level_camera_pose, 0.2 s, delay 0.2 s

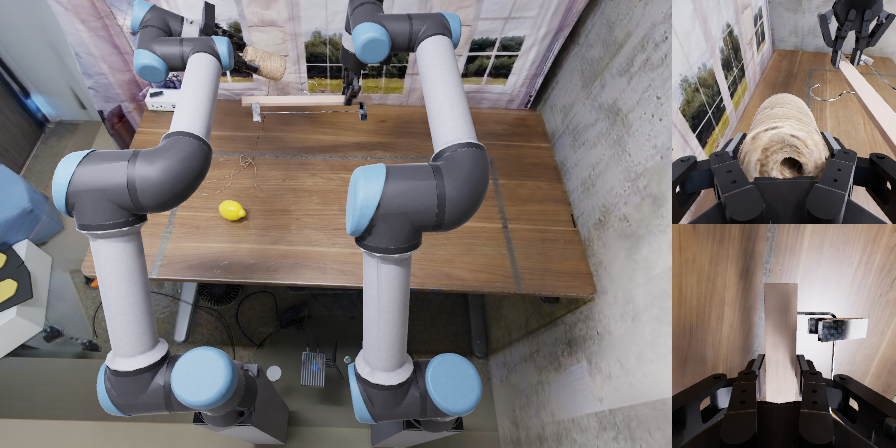R 41 764 868, -12 99 -2, 15 0 -99, 27. L -215 725 962, 86 50 13, 15 0 -99, 64. Camera 1080, 1 86 52, 100 -1 0
R510691467488599498515500401027 L446681490586550513515500401064

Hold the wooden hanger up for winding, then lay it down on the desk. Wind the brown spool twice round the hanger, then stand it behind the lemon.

R510691467488599498515500401000 L445669483586550513515500401024
